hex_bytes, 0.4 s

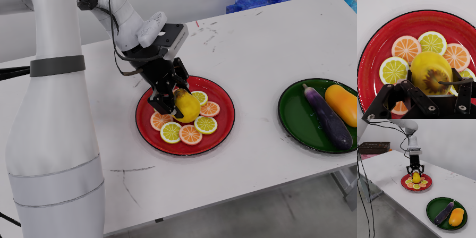R -15 653 505, 46 87 -18, -37 0 -93, 62. Camera 707, -3 81 58, 100 4 0

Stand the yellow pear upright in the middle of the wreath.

7CF7FB85280080080067C
